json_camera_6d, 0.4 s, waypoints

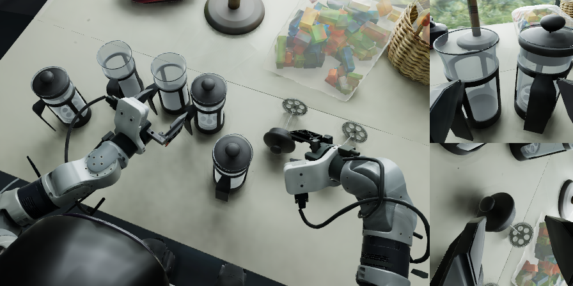R 147 10 607, -48 -25 84, -16 -92 -36, 50. L -93 -77 639, 58 -68 44, 81 55 -21, 83. Camera 686, 0 -39 -92
{"right": {"position": [0.147, 0.010, 0.607], "rotation": [-0.863, 0.307, -0.401, -0.158, -0.919, -0.362], "gripper": 0.050}, "left": {"position": [-0.093, -0.077, 0.639], "rotation": [0.099, -0.478, -0.873, 0.808, 0.551, -0.209], "gripper": 0.083}}

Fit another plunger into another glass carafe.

{"right": {"position": [0.209, 0.051, 0.625], "rotation": [-0.819, 0.569, -0.073, -0.547, -0.812, -0.202], "gripper": 0.050}, "left": {"position": [-0.127, -0.102, 0.660], "rotation": [0.084, -0.500, -0.862, 0.804, 0.545, -0.239], "gripper": 0.083}}
